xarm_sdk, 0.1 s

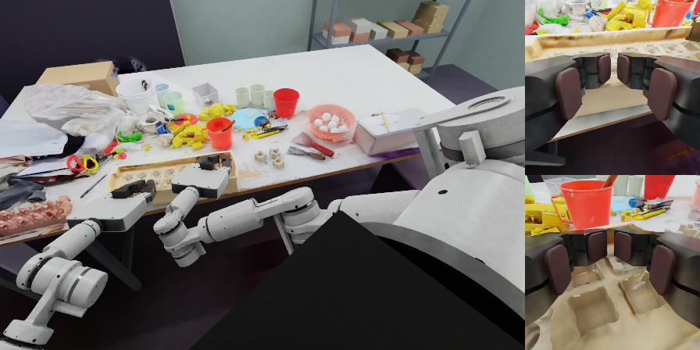R 707 -408 77, 57 -73 -37, -80 -60 -3, 14. L 750 -120 103, 63 -62 -47, -70 -72 1, 22. Base. Head -42 48. Camera 45 -42 785, 50 -45 -74, -67 -74 -1
right.set_servo_cartesian([707.5, -407.8, 76.9, -174.7, -68.0, -57.8])
right.set_gripper_position(114)
left.set_servo_cartesian([750.3, -120.3, 103.0, 179.0, -61.8, -43.2])
left.set_gripper_position(183)
base.move(0.0, 0.0, 0.0)
head.move(-42.2, 47.9)

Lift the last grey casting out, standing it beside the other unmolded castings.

right.set_servo_cartesian([707.5, -407.0, 78.7, -174.7, -68.0, -57.8])
right.set_gripper_position(108)
left.set_servo_cartesian([750.1, -120.2, 102.9, 179.0, -61.8, -43.2])
left.set_gripper_position(179)
